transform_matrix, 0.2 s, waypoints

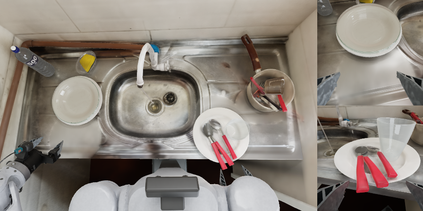R 56 -238 80, 89 15 -43, 17 -99 0, 80. L 172 456 137, 61 -11 -79, -19 -98 0, 83. Camera 150 7 880, 21 4 -98, -1 -100 -5
right matrix: 0.427 0.167 0.889 0.056 0.074 -0.986 0.150 -0.238 0.901 0.002 -0.433 0.080; gripper: 0.080
left matrix: 0.773 -0.185 0.607 0.172 -0.147 -0.983 -0.112 0.456 0.617 -0.003 -0.787 0.137; gripper: 0.083

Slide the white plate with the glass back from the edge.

right matrix: 0.420 0.121 0.900 0.064 0.053 -0.993 0.108 -0.234 0.906 0.002 -0.423 0.054; gripper: 0.079
left matrix: 0.773 -0.185 0.607 0.173 -0.147 -0.983 -0.112 0.456 0.617 -0.003 -0.787 0.137
